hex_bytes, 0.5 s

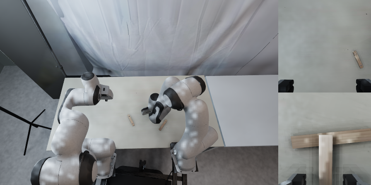R 117 1252 504, 1 100 -1, 95 0 30, 44. L -273 954 475, 0 100 -1, 100 0 2, 78. Camera 1281, 0 87 49, 100 0 0

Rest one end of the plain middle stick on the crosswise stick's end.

7FD7FB82B8008008006A1800800800800800800000
